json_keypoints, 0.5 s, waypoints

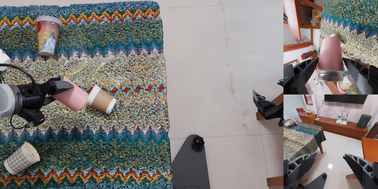R 359 -419 187, 76 29 -58, 35 -94 0, 79. L 384 170 189, 31 -58 -76, -21 73 -65, 66. Camera 95 -40 1097, 28 -2 -96, -6 -100 0
{"right": {"points": [267.2, -453.8, 257.1, 341.3, -373.1, 187.5, 376.0, -465.6, 187.3]}, "left": {"points": [346.7, 239.2, 280.1, 374.3, 201.4, 161.5, 392.8, 138.3, 217.3]}}

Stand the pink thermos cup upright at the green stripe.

{"left": {"points": [262.4, 238.8, 271.9, 310.9, 200.2, 164.1, 298.0, 145.8, 197.4]}}
